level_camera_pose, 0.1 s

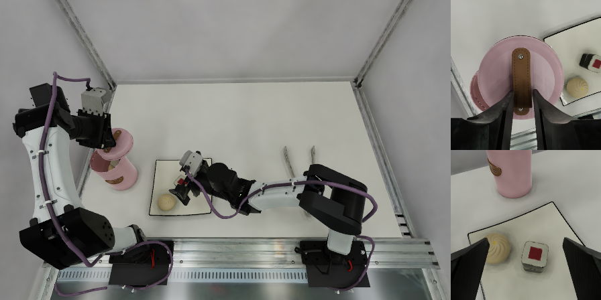R -165 711 307, -91 15 39, 39 2 92, 86. L -364 607 385, 21 83 52, 95 -6 -29, 21. Camera 846, -2 87 50, 100 3 0
R459678327409515539539502592086 L409652346521583552595494471021

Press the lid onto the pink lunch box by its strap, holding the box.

R450677327408509537537501593086 L404655340520585549596492474000
